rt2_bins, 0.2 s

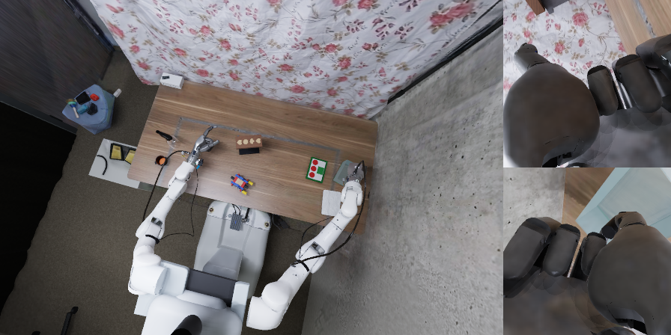R 655 -576 102, 1 -32 -95, -95 30 -11, 16, tips -24 -157 232, -23 -181 231, 0 -139 141, 17 -145 132, 34 -150 121. L 661 201 156, 43 -90 10, 84 36 -40, 97, tips -55 117 234, -58 232 229, -8 139 139, 10 147 132, 30 150 125. Camera 310 -83 1305, 19 5 -98, 25 -97 0

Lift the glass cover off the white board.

0 128 128 118 128 128 128 255 128 128 128 128 128 128 128 128 128 128 128 128 128 128 128 128 128 128 128 128 128 0 128 128 128 128 128 128 128 128 128 128 128 128 128 128 128
